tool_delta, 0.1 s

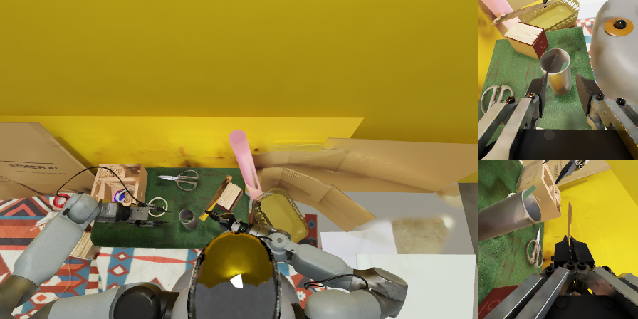R -112 1072 272, -87 16 46, 3 -93 37, 2. L -260 1080 255, 79 61 6, -5 16 -99, 35. Camera 1261, 1 91 42, 100 -1 0

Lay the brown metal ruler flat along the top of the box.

R492466496500497490498 L508507512500503503499
